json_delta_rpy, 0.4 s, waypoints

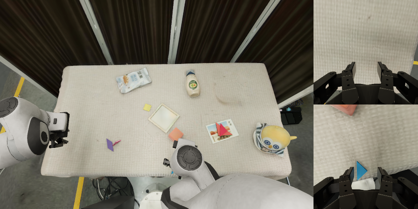R 241 -100 43, -1 0 -100, -24 -97 0, 45. L 361 400 111, 0 0 -100, -99 -11 0, 42. Camera 183 -17 866, 40 2 -92, 1 -100 -1

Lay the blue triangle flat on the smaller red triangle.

{"right": {"position": {"x": -6.1, "y": 9.3, "z": -4.4}, "rotation": {"roll": 0.1, "pitch": -0.1, "yaw": 0.1}}, "left": {"position": {"x": -0.2, "y": 0.1, "z": 0.0}, "rotation": {"roll": 0.0, "pitch": -0.1, "yaw": 0.0}, "grip": 0.49}}
